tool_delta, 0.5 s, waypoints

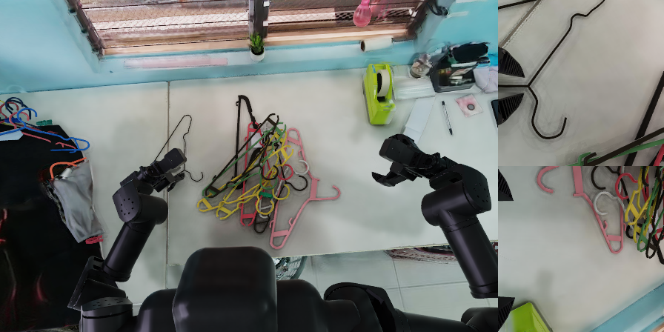R 370 979 441, -32 81 49, 41 -34 85, 94. L -252 1141 461, 27 86 44, 56 23 -80, 17. Camera 1162, -1 92 39, 100 1 0

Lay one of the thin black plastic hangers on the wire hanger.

L551499478494517487501
